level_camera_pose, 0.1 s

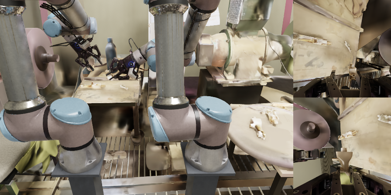R -199 424 1019, -84 54 2, 54 84 -7, 23. L -274 384 1064, 54 84 3, 83 -54 15, 52. Camera 565, 0 48 88, 100 1 0
R450606505416554502554584493023 L432596516554584503583446515052

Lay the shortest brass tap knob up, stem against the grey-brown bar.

R442607507414552501551585509000 L432596516554584503583446515053
